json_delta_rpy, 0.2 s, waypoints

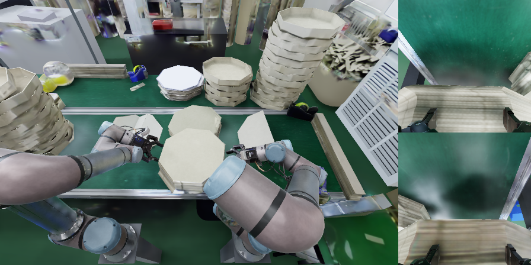R 354 -207 163, 11 83 -54, -99 13 0, 88. L 398 145 161, -11 -83 -55, 99 -12 -1, 88. Camera -116 -54 970, 63 -1 -77, 0 -100 1

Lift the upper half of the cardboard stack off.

{"right": {"position": {"x": -19.5, "y": 2.0, "z": 1.0}, "rotation": {"roll": 0.1, "pitch": 0.0, "yaw": 0.3}}, "left": {"position": {"x": -22.8, "y": -1.6, "z": 1.0}, "rotation": {"roll": -0.4, "pitch": 0.0, "yaw": -0.1}}}
